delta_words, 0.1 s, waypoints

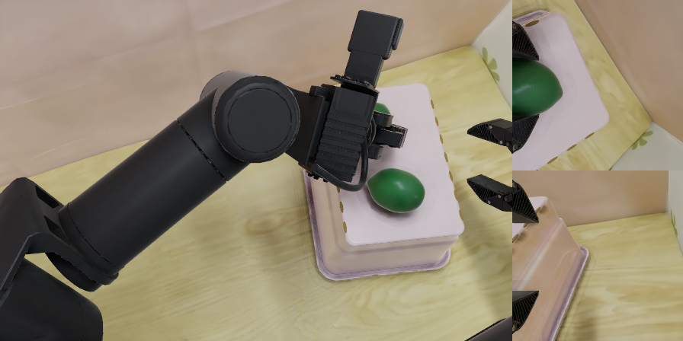R 313 681 280, -32 73 60, 14 66 -73, 69. L 160 656 318, 35 84 42, 91 -18 -38, 56. Camera 825, 0 93 36, 100 0 0

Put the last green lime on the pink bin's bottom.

R up 1 tipaway 0 close 1 L down 3 tipaway 0 open 29
